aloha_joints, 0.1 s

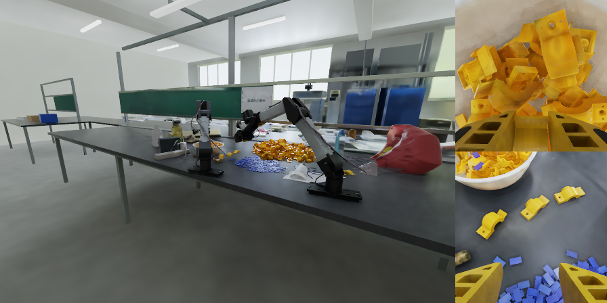R joints 61 131 109 -18 6 4, 318 231 137, 46 62 -63, 81 -59 1, 46. L joints 32 137 132 -85 3 -77, 399 549 104, 3 -4 -100, 95 33 2, 25. Camera -863 -227 373, 88 41 -24, 42 -91 0
[0.555, 2.390, 2.307, -1.481, 0.055, -1.341, 0.27, 1.063, 2.290, 1.906, -0.310, 0.106, 0.068, 0.49]

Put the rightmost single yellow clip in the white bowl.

[0.564, 2.427, 2.301, -1.484, 0.056, -1.349, 0.15, 1.063, 2.290, 1.906, -0.310, 0.106, 0.068, 0.49]
